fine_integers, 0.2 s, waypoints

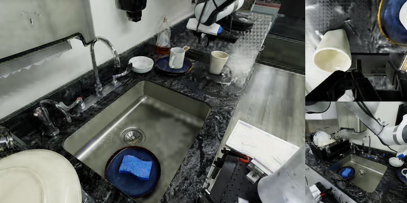R 530 -440 319, 8 -41 -91, 99 11 4, 43. Camera 202 449 673, 44 -62 -65, -79 -61 5
52957,-43992,31939,18552,20601,-3618,4276

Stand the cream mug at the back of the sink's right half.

46650,-48119,31887,19782,22170,-1120,4248
